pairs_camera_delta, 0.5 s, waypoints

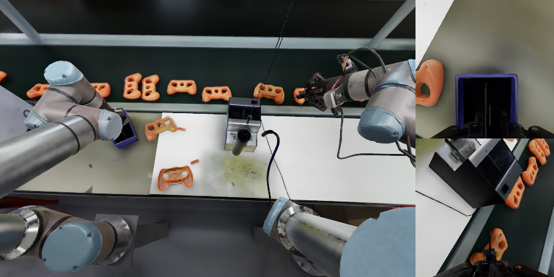R 337 -155 669, -40 -8 91, -42 -87 -25, 2. L -380 -47 770, 2 40 92, -90 41 -16, 26. Camera 757, -2 -40 -92

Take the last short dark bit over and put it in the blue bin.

R: position x=-6 y=-16 z=-25 rotation rx=+8.3 ry=-1.9 rz=-7.6 grip=-2 | L: position x=+0 y=+0 z=+0 rotation rx=+0.1 ry=+0.0 rz=+0.0 grip=-1
